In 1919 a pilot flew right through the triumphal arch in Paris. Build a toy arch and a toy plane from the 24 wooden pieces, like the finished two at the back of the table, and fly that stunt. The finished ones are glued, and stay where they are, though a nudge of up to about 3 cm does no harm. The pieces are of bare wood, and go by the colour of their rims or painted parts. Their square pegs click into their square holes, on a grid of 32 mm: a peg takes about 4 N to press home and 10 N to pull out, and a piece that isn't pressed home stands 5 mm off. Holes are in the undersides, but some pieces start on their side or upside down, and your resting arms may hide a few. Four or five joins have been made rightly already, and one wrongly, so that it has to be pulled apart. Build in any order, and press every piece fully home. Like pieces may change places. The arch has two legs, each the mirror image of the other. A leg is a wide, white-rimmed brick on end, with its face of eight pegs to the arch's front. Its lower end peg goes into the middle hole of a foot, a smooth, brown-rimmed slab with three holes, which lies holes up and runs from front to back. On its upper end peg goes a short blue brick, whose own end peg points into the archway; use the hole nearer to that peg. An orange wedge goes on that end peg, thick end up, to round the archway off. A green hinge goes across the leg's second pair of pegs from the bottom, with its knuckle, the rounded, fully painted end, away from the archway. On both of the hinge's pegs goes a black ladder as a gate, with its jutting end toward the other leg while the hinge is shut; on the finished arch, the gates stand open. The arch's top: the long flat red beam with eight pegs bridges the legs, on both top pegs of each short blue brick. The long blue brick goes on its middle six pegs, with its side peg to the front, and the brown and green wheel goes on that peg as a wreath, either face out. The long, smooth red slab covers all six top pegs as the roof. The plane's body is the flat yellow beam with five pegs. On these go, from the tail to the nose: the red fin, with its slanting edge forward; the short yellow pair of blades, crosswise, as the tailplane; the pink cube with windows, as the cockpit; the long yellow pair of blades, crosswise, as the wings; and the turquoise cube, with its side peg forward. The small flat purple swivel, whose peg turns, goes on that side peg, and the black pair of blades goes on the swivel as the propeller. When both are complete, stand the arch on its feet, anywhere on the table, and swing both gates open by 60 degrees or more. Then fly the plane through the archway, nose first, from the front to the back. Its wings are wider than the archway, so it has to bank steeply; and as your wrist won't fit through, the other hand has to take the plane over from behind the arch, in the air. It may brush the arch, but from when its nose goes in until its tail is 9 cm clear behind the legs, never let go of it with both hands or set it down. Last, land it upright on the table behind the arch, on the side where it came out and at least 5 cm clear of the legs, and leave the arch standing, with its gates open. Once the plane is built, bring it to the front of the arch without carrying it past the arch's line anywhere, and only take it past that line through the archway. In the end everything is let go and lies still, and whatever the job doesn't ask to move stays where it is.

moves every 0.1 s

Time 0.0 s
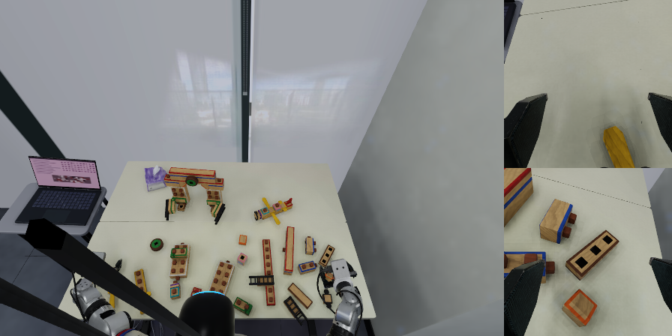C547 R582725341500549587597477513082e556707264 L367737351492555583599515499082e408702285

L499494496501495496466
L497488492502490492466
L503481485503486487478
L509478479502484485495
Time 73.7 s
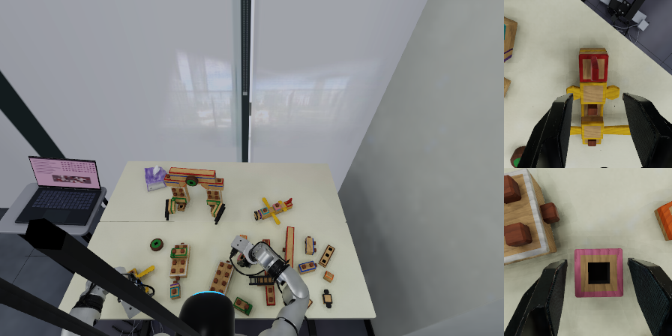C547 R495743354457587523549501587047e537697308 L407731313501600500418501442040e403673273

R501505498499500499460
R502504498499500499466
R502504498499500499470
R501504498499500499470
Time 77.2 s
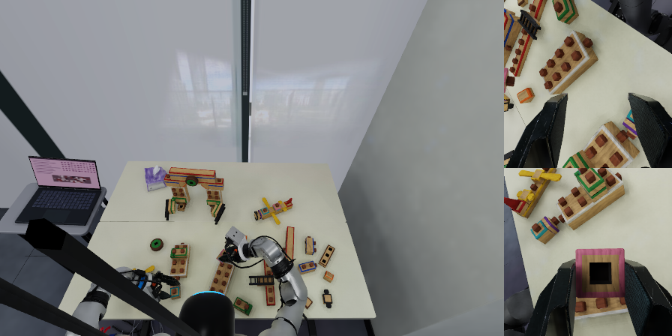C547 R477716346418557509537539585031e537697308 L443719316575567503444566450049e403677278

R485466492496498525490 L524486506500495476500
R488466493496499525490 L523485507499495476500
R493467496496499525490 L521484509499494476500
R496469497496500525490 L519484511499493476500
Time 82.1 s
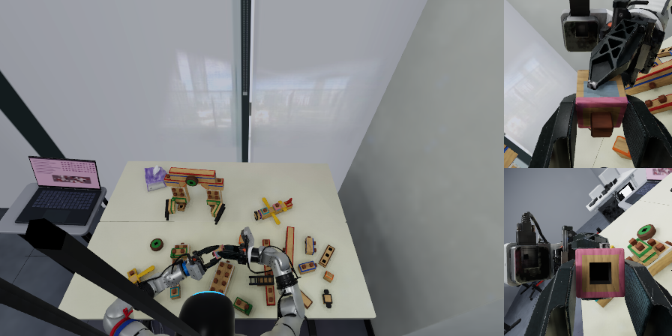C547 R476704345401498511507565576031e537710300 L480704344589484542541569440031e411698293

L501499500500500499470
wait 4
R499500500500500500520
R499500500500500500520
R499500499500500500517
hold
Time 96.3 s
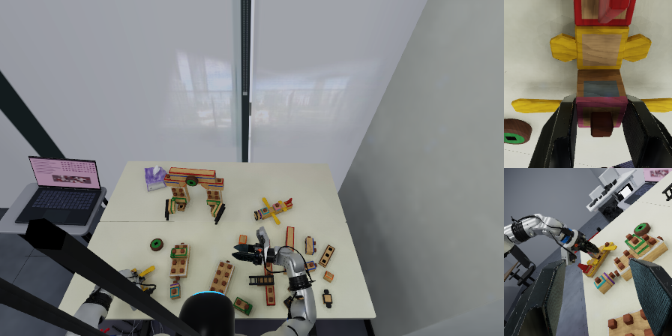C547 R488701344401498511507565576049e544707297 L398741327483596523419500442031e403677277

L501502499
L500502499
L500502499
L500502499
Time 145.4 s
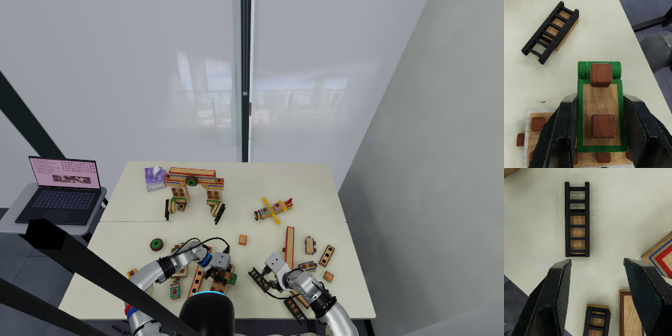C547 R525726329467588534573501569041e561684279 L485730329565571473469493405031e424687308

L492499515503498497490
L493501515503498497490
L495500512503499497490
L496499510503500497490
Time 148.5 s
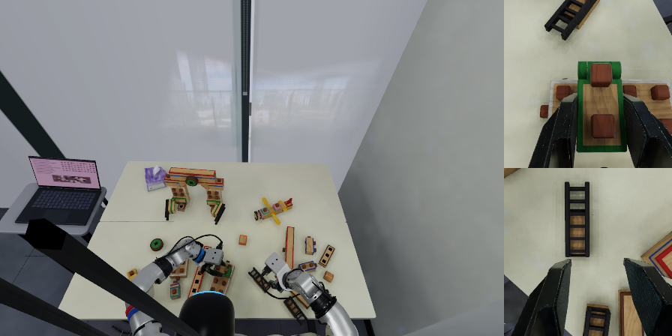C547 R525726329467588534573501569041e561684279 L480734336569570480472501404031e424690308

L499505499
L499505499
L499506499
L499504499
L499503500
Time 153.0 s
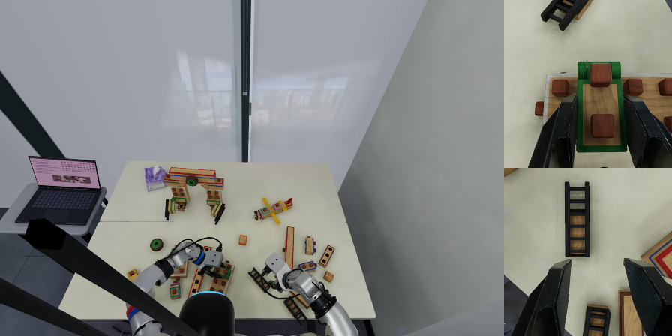C547 R525726329467588534573501569041e561684279 L480738336569570481472502404031e424692307

L494511497497499508490
L494511497494499506490
L494511497493499503490
L497507499497499500490
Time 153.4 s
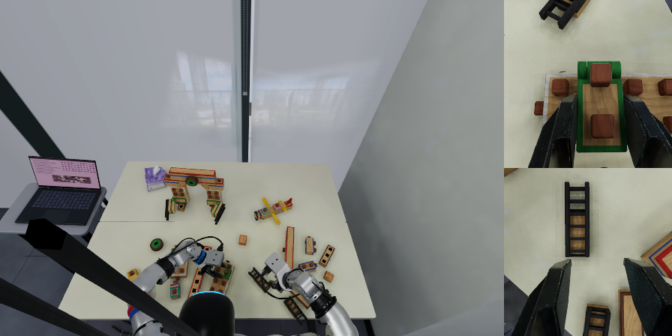C547 R525726329467588534573501569041e561684279 L480738336567571479471500404031e425692308

L500503499501499499490
L501499499502499498490
L502495499
L501495499
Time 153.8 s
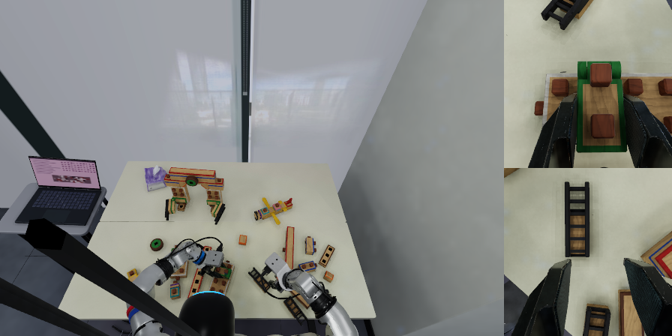C547 R525726329467588534573501569041e561684279 L480738336568571481473501404031e424692307

L500496499
L500497500
L500497501
L500497501
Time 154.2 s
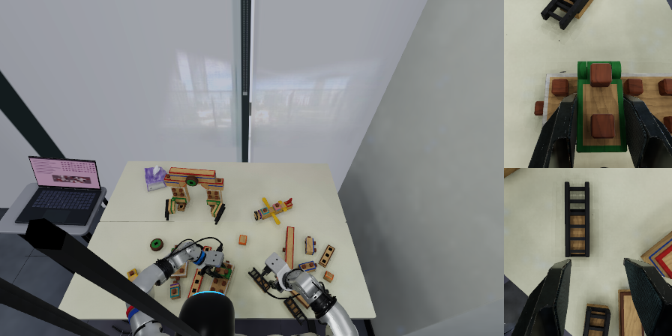C547 R525726329467588534573501569041e561684279 L480738336568571481473501404031e424692307

L500497501
L501497501
L501497501
L501498501
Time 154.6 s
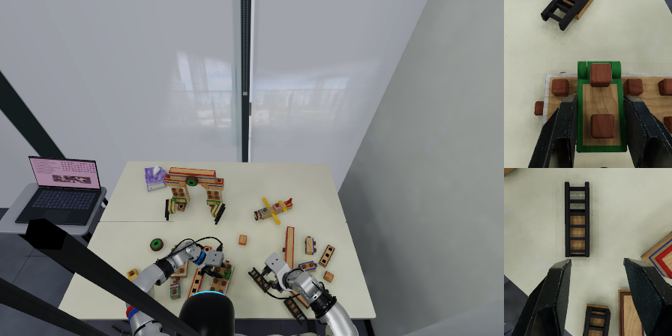C547 R525726329467588534573501569041e561684280 L480738336568571481473501404031e424692307

hold
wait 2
R493506500500501501507 L501501500
R487512501500501501507 L500502500
R479522499 L500502500500501499514
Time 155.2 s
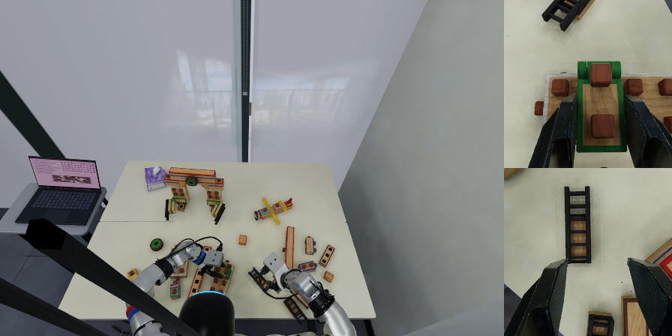C547 R524728330467588535574501568047e561686281 L480738336568571481473501404031e424692307

R476528498499499501500 L500502500500501500510
R483521497 L498496500500501500508
R492510498 L495491499
R498501500 L492483500
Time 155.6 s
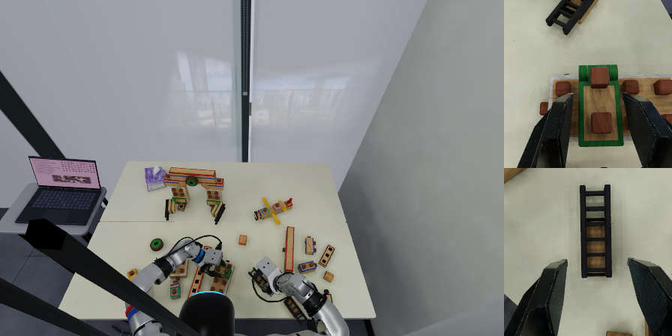C547 R518735329466588533574503568047e559693283 L480736337569570481472502404040e424691307

R498500501 L490479501
R498499500 L484474499498501502500
R497499500e501495500 L479471496498502503500
R498499500 L482478496498502503500
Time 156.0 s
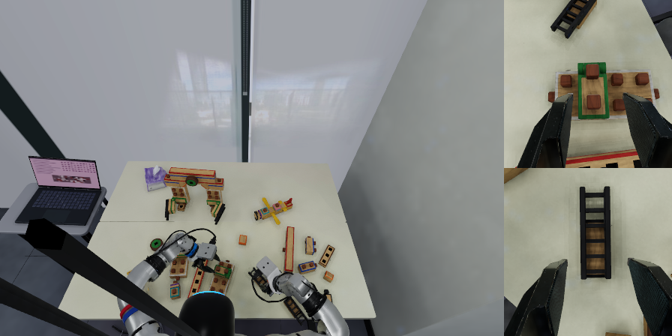C547 R518735330466588534573501568047e559692283 L474725337567571480470502405040e420685306

L478483493498502502500
R498501498 L474485491497502502500
L469483491498501502500
L479488492
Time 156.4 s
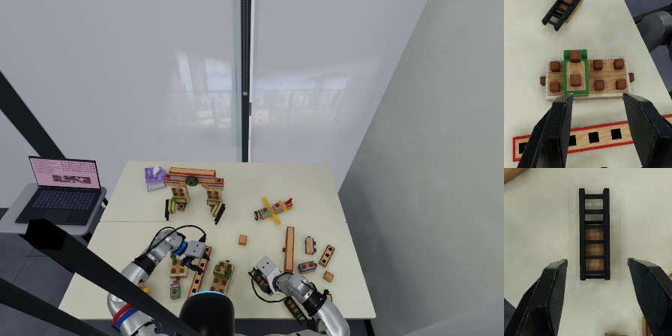C547 R518735330466587535573501568047e559692283 L466719335566572478469500405040e417681303

L482493494
L484497495499499499500
L483497496500498498500
L485499496500498498500
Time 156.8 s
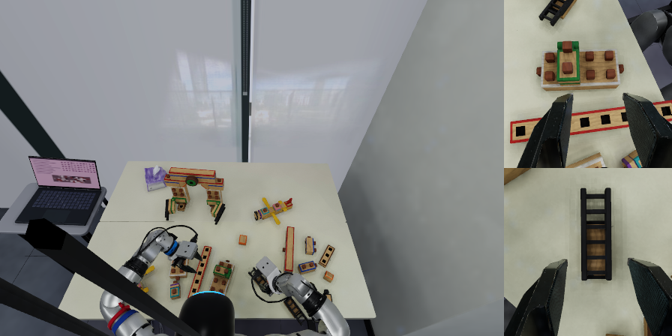C547 R518735329466587534573502568047e559692283 L460716333566572479469500405040e413680300

L488500497
L490501497499498499500
L491502498e497495495
L490502498498497499500e497494495
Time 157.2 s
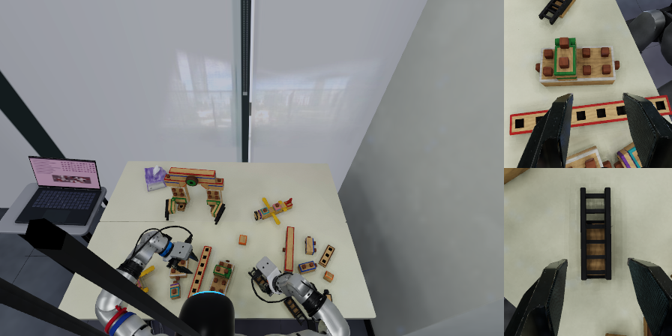C547 R518735329466587534573502568047e559692283 L457715333568571480470502405040e412679297

L490503497
L491505498498497500500
L494504499
L497504499
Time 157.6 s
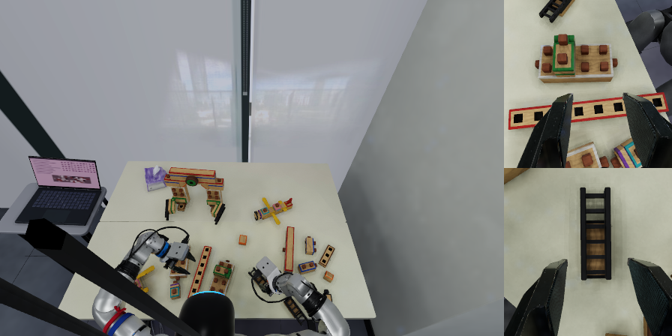C547 R518735329466588534573502568047e559692283 L454714332569570481471502404040e411678296

L498504499
L498504499
L498504499
L498504500
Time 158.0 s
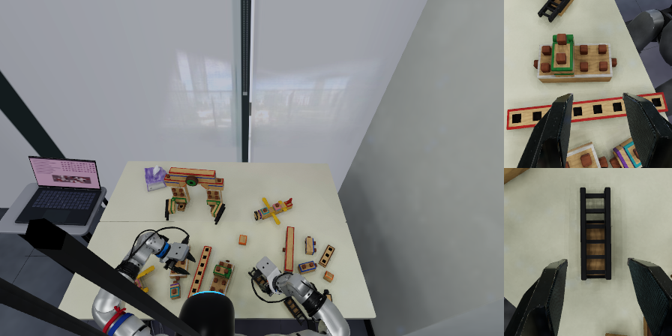C547 R518735329466588534573502568047e559692283 L454715332569570481471502404040e411678296

L499503500
L499502500
hold
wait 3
R499510503
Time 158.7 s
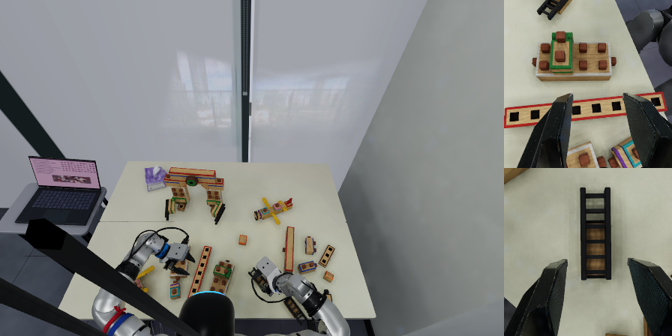C547 R518735329466588534573502568047e559692284 L454715332569570481472501404040e411678296

R497518505
R498521507500501499500
R499519506
R499516505
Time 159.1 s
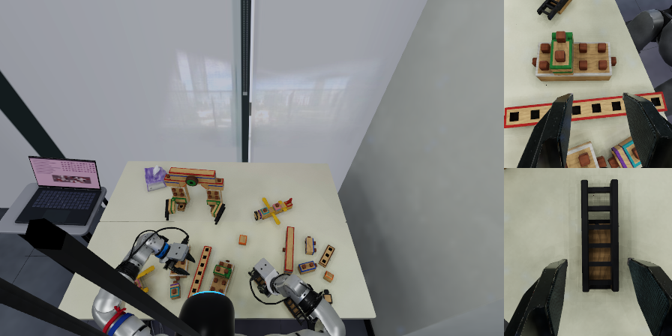C547 R517741330466588533573503568047e558696284 L454715332569570481472501404040e411678296

R499513505
R499511505
R499508504
R499507503
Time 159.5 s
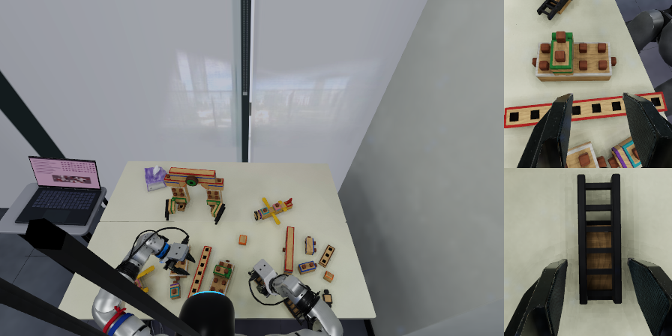C547 R516745331467588534573502568047e557698285 L454715332569570481472501404040e411678296

R499507503
R498508503
R498507503
R499504502501500500460
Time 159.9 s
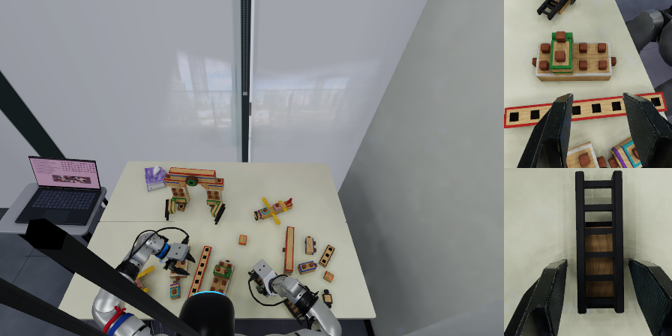C547 R516747332467588534574502568047e556699285 L454715332569570481472501404040e411678296

R499502502501500500460
R499501501501500500466
R499501501501500500470
R499500501500500500470
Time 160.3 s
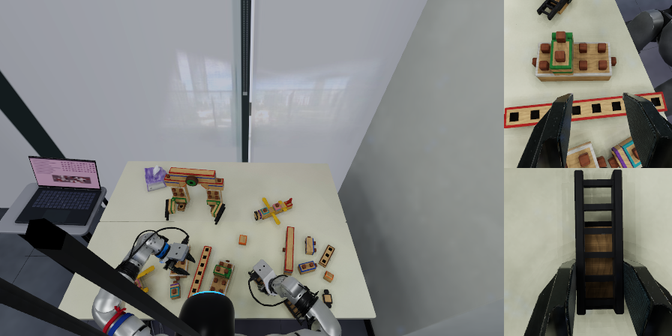C547 R516748332467588534574502568031e556699285 L454715332569570481472501404040e411678296

R499500501500500500470
hold
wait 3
R499495501
R499489501
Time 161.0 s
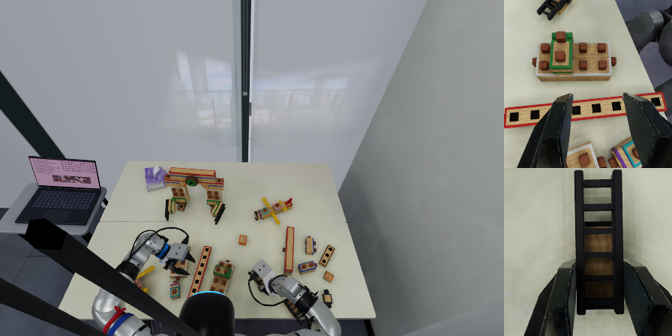C547 R516747332467588534574501568031e556699285 L454715332569570481472501404040e411678296

R498479501
R496472501501499502490
R487464504501494504490
R476459507501490506490
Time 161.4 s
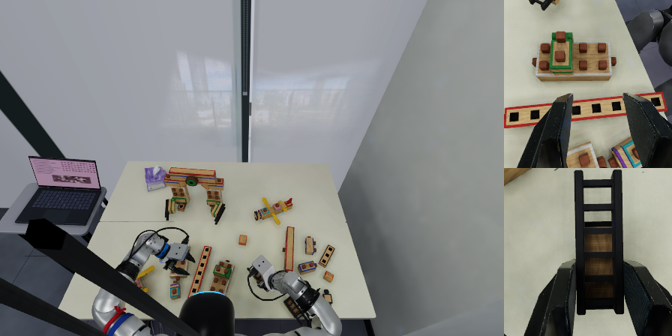C547 R513738334464587535571501570031e556696288 L454715332569570481472501404040e411678296

R463457508501485508490
R457460505499483508490
R458469502498483506490
R463477500496484503490e482481528
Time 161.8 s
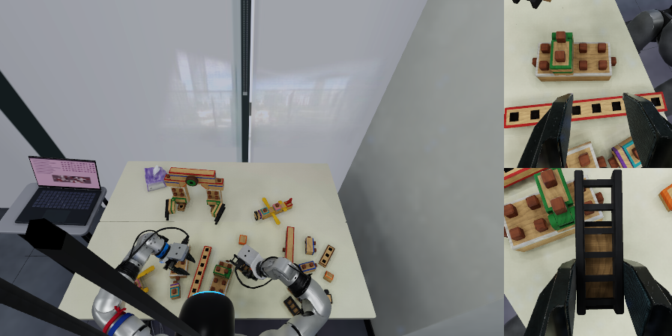C547 R498724337450582528555505584031e550692299 L454715332569570481472501404040e411678296

R469484500496486501490e484480522
R468490500497486499490
R468496500498487498490
R472498503500488496490
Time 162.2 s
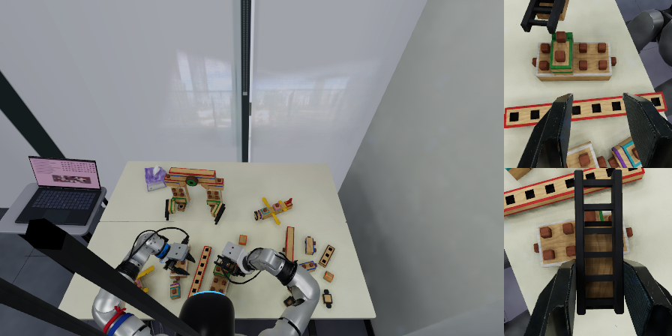C547 R485720336446583516538507592031e543687307 L454715332569570481472501404040e411678296

R485498504500494496490
R490503504501496496490
R492507504501496496490e492490506
R490507504502495496490e491490506
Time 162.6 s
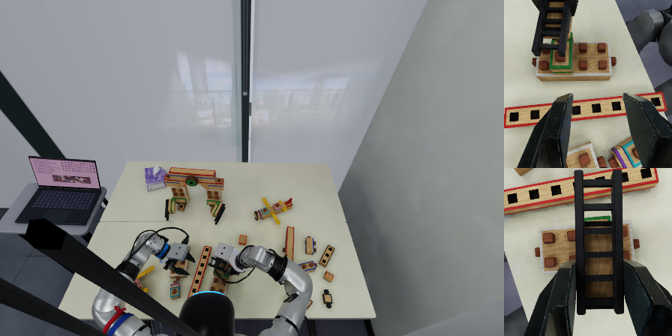C547 R481722337450586513532505595031e538686311 L454715332569570481472501404040e411678296

R492506505502497497490
R493505503501498497490
R493503505502498498490
R493501505502497498490
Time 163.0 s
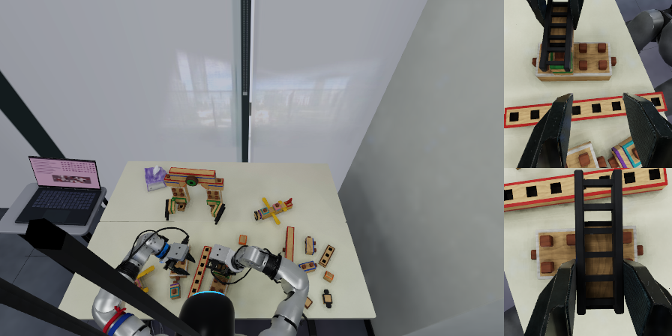C547 R479725337452587511529504596031e535685312 L454715332569570481472501404040e411678296

R494502505502497498490
R494500505502498498490
R496498504
R498496504
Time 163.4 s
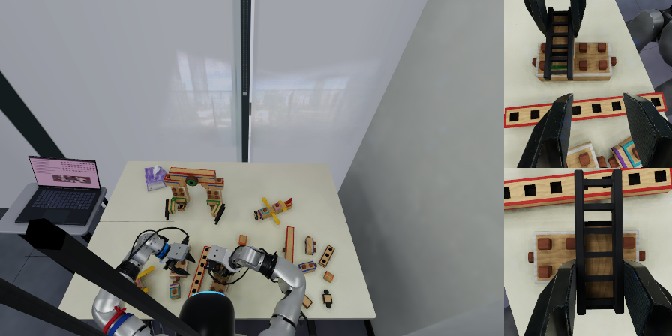C547 R477727337454588510526503596031e533685313 L454715332569570481472501404040e411678296

R499495504
R499495504
R499495504
R498494503
R499496502
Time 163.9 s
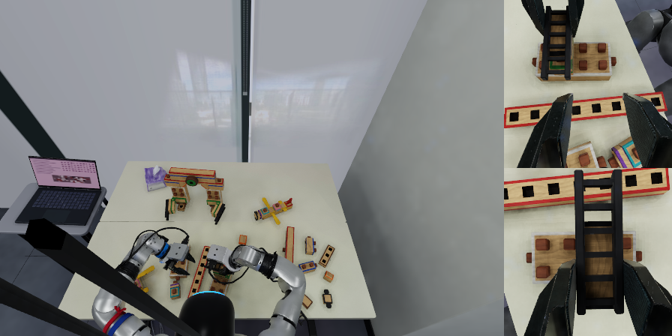C547 R477726338454588511526502596031e533684313 L454715332569570481472501404040e411678296

R499497501
R499498501
hold
hold
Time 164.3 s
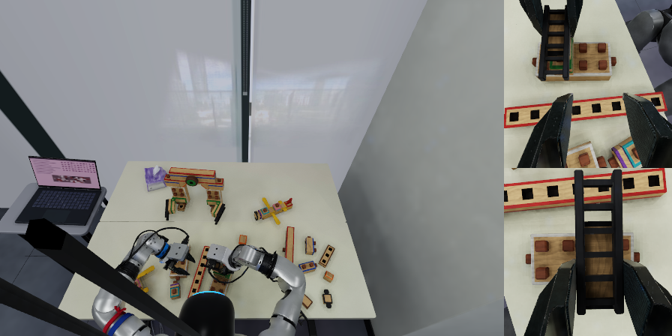C547 R477726338454588511527502596031e533684313 L454715332569570481472501404040e411678296

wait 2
R500503501
R500506502
R501506502
R501507501
R502507500
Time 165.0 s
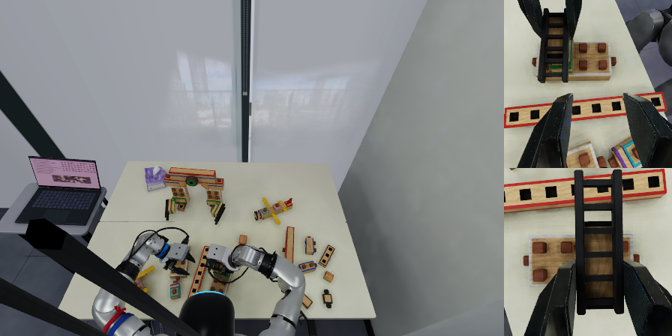C547 R477726339453588512526501596031e533684313 L454715332569570481472501404040e411678296

R502507500
R501506500
R501504500
R501504500
R502503500
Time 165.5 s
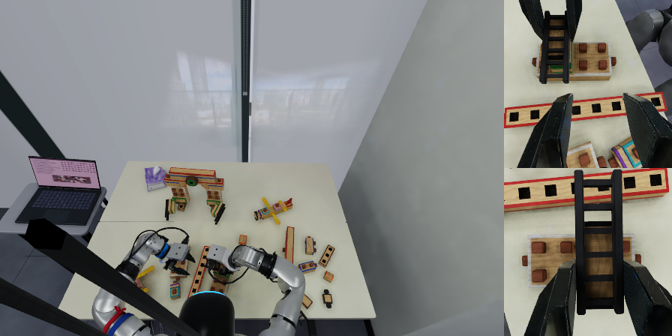C547 R477728339453588511526502596031e533685313 L454715332569570481472501404040e411678296

R502503500
R501502500
R501502501
hold
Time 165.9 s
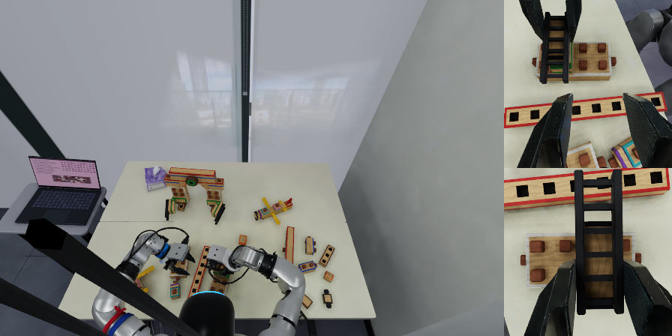C547 R477728339454588511526501596031e533685313 L454715332569570481472501404040e411678296

hold
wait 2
R500500499501500500490
R501500499
hold
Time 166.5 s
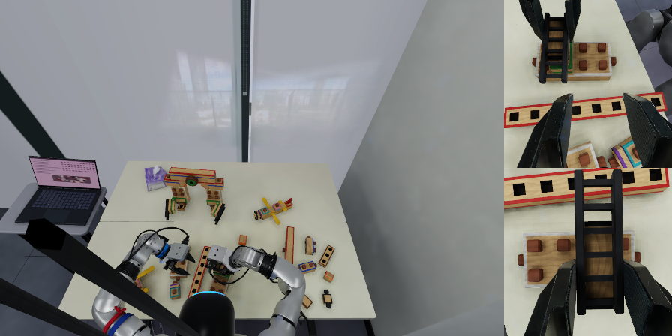C547 R477729339454588512527501596031e533686313 L454715332569570481472501404040e411678296

R500499499
hold
hold
R500501499
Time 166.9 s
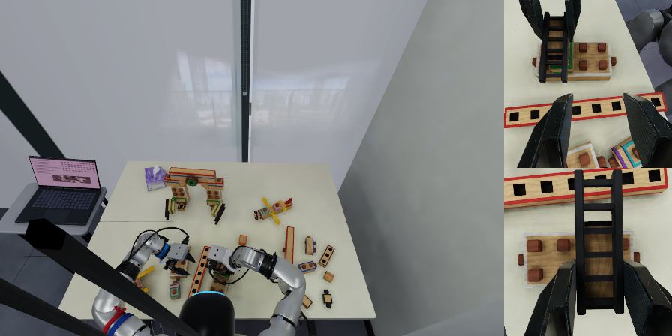C547 R477729339454588512527501596031e533686313 L454715332569570481472501404040e411678296

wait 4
R500501500
hold
hold
R500502500
hold
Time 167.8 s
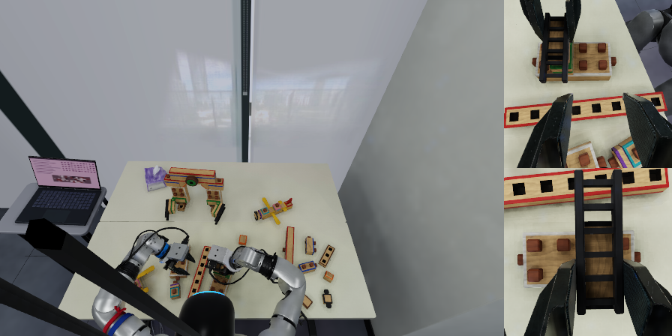C547 R477729339454588512527501596031e533686313 L454715332569570481472501404040e411678296

R500502500
R500503500
R500502500
R500502500
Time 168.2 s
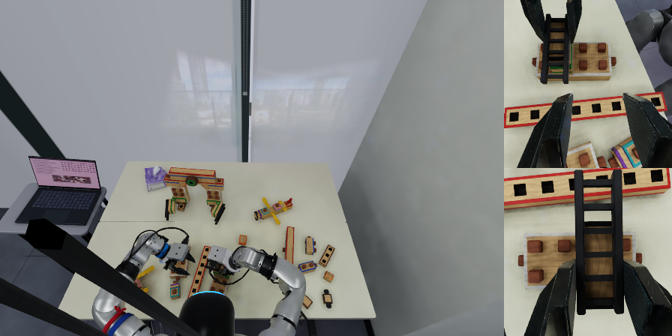C547 R477729339453588512527501596031e533686313 L454715332569570481472501404040e411678296

hold
hold
hold
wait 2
R502504500
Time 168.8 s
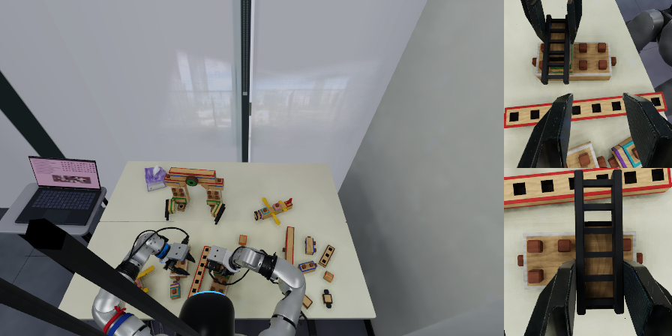C547 R477730339454588512527501596031e533686313 L454715332569570481472501404040e411678296

R503508499499501498490
R504511499
R506512498498501496490
R506511497498501497490
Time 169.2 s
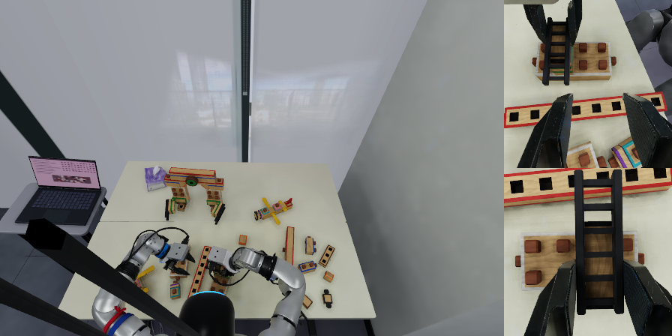C547 R477731339454588512527501596031e533687313 L454715332569570481472501404040e411678296

R506510497497501497490
R505507497497501498490
R505506497498500498490
R504506498
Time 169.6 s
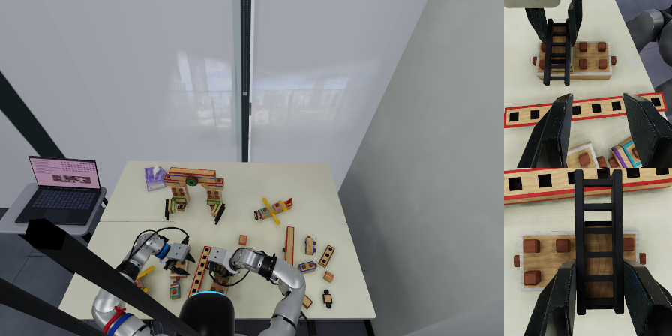C547 R477732339454588512527501596031e533687313 L454715332569570481472501404040e411678296

R502503499500500499490
R500501500501500500490
R499498500
R498495501
R499495501
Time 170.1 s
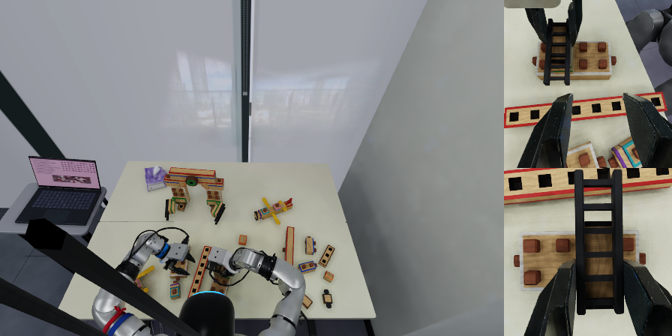C547 R477732339455588512527501596031e533687313 L454715332569570481472501404040e411678296

R499496501
R499496501
R499496501
R499496501
R499496501
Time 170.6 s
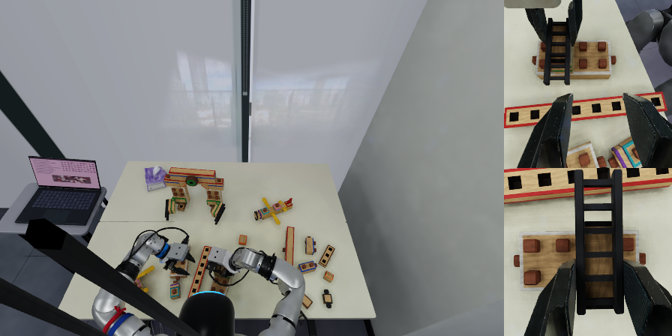C547 R478732339455589512527500596031e533687313 L454715332569570481472501404040e411678296

R499496501
R498497501
R498497501
R499498501
